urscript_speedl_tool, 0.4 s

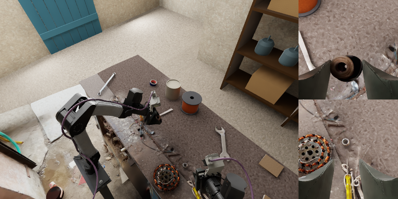R 207 706 266, -19 41 89, 98 0 21, 41. L 51 743 574, 91 40 6, 7 -2 -100, 51. Camera 845, 0 72 70, 100 0 0

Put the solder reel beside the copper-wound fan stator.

speedl(in_tool([0.000, 0.000, 0.000, 0.00, 0.00, 0.00]), a=5) # right
rq_move(132) # right
speedl(in_tool([-0.040, 0.130, 0.060, -0.19, 0.00, 0.10]), a=5) # left
rq_move(202) # left
